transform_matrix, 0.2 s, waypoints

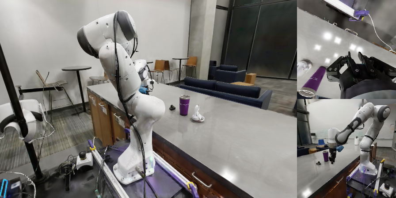R 300 -244 199, 1 -9 -100, 92 39 -3, 36. Camera -525 341 618, 75 -56 -34, -60 -80 -2
matrix: -0.386 0.922 0.008 0.300 0.918 0.385 -0.094 -0.244 -0.090 -0.029 -0.996 0.199; gripper: 0.036

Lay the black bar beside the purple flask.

matrix: -0.500 0.866 0.016 0.298 0.865 0.500 -0.047 -0.161 -0.049 -0.009 -0.999 0.211; gripper: 0.037
